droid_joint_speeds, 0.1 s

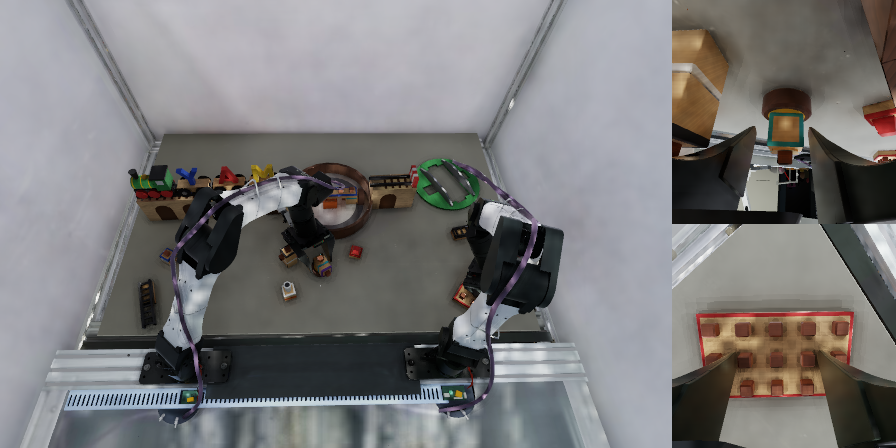R joints -18 94 52 -64 35 115, 186 -439 35, -38 -48 -79, -80 60 1, 83. L joints -39 126 99 -70 15 -71, 255 2 42, -24 -14 -96, 53 -85 -1, 52. Camera -184 -23 902, 54 -2 -84, -2 -100 2

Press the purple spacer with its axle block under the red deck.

[0.00, 0.00, 0.00, 0.00, 0.00, 0.00, 0.00, 0.01, 0.03, 0.05, -0.06, -0.01, -0.04, 0.46]
